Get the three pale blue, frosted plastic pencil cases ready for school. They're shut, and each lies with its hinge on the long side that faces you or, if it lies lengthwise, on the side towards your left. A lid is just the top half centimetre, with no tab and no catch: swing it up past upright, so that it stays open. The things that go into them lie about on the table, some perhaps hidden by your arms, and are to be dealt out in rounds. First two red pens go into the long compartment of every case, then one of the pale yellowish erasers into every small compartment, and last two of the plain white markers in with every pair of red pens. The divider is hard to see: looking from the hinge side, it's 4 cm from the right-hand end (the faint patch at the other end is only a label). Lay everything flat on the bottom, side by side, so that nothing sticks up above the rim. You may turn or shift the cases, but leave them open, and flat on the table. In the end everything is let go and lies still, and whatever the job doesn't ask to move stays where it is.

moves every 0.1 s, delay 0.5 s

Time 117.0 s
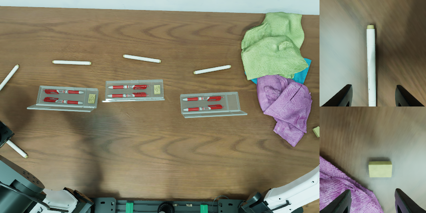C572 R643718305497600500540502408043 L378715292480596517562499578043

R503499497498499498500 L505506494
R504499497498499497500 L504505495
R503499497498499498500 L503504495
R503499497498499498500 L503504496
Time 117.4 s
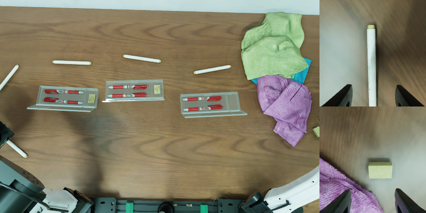C572 R643718305497600500540502408043 L378715292480596517562499579043

R503498497498499498500 L503504496
R503498497498499498500 L504504496
R504498497498499498500 L504504496
R503498497498499498500 L504504496
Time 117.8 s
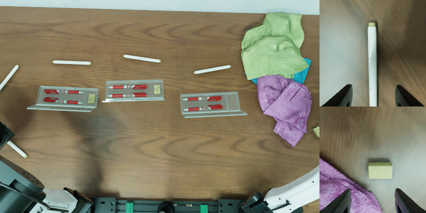C572 R643718305497600500540502408043 L378716291480597516562499579044

R503498497498499498500 L504504496
R503498497498499498500 L503503496
R504498497498499497500 L502502497
R503498497498499498500 L501501498
R503498497498499498500 L501501498
R504498497498499498500 L501501498
R503498497498499498500
R503498498498499498500
R503498497498499498500
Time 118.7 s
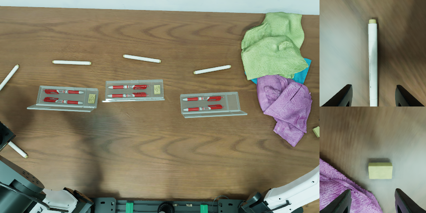C572 R643718305497600500540502408043 L379717291481597516561499579044

R504498497498499497500
R504498497498499498500
R503498497498499498500
R504498497498499498500
R504498497498499498500
R504502495498500498510
R505507494498500497510
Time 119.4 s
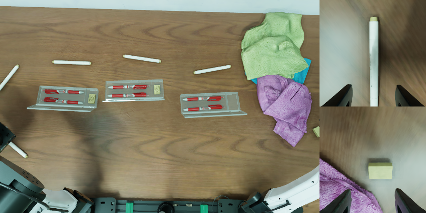C572 R643718305497600500540502408043 L379717290481597515561499579044

R503516492498499498505
R501523491498497498500
R500526491497497498500
R501526491497497499500
R501519493497498499500
R501513496497498498500
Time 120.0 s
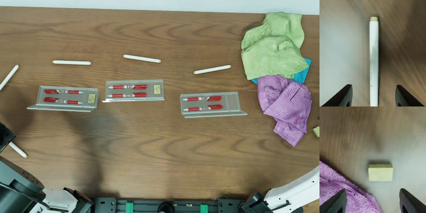C572 R643721305497600501540502408053 L379717290481597515561499579044

R502505497498499498500
R503501497498499498500
R504501496498499498500
R504501497498499498500
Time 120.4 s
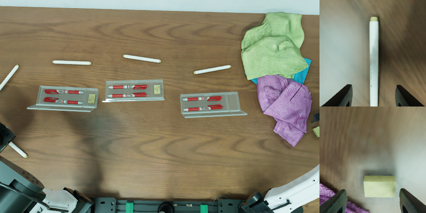C572 R642730303497600500541502409053 L379717290481597515561499579044

R503501497498499498500
R503501497498499498500
R504500497498499498500
R504501497498499498500
R504501497498499498460
R504501497498499498460
R503500497498499498468
R503500498499499498468
R503500498499499498468
